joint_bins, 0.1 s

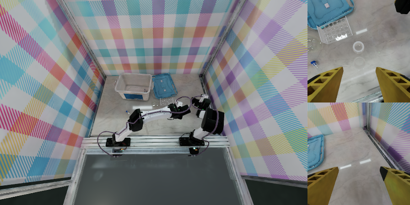R joints -22 88 23 39 -11 3, 366 -419 86, 88 -15 -45, -23 -96 -13, 93. L joints -74 132 122 -61 -24 -50, 215 -176 124, 47 -17 -86, -34 -94 0, 68. Camera -173 -3 963, 51 1 -86, -1 -100 -2

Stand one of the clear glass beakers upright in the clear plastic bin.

128 128 128 128 128 128 255 128 128 128 128 128 128 187
